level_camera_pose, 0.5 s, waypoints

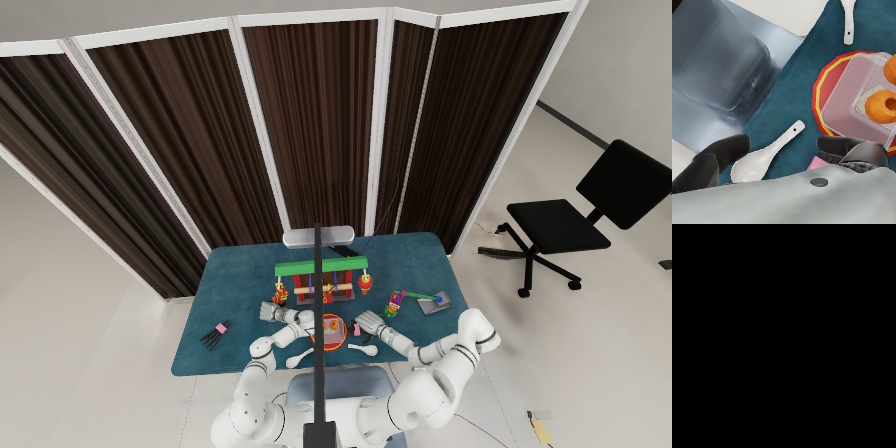R 55 1111 410, -41 86 -29, -57 0 82, 53, tips 0 94 121, -9 137 139, -14 82 80, -29 82 69, -48 84 66. L -322 1173 590, 23 61 76, -97 17 15, 54, tips -3 89 120, 13 134 140, 14 82 76, 29 81 63, 47 85 58. Camera 1255, -3 73 69, 100 4 0
R514778353459586471443500582053t500500500i500500500m500500500r500500500l500500500 L419793397523561576403517515054t500500500i500500500m500500500r500500500l500500500

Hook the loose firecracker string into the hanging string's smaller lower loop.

R514778352459586471442500582060 L426791398525553581403520516008i500499500
